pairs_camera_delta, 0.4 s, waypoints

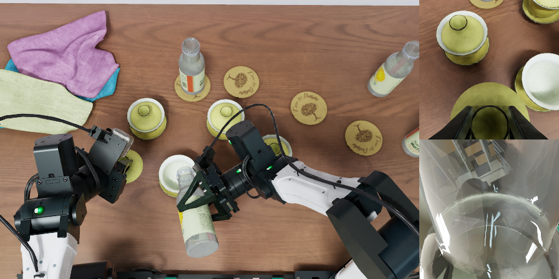R -40 145 779, -85 52 -2, 34 57 75, 60. L -178 43 779, 34 -29 89, 86 49 -17, 27. Camera 913, 2 -34 -94

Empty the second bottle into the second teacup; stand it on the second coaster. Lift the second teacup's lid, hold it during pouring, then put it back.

R: position x=-15 y=-26 z=-21 rotation rx=-20.0 ry=+13.8 rz=+0.8 grip=-12 | L: position x=+0 y=+0 z=+0 rotation rx=+0.5 ry=+0.0 rz=+0.0 grip=-12
